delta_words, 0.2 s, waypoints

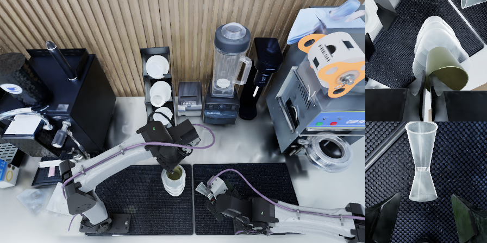R 123 868 179, -46 74 49, 69 -6 72, 77. L -65 699 260, 14 98 14, 69 0 -72, 6. Camera 920, -2 83 55, 100 3 0

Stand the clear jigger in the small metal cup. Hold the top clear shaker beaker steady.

R left 16 down 6 away 3 tipnear 1 ccw 2 tipleft 2 open 1 L right 5 down 13 away 1 tipaway 2 tipright 2 close 6
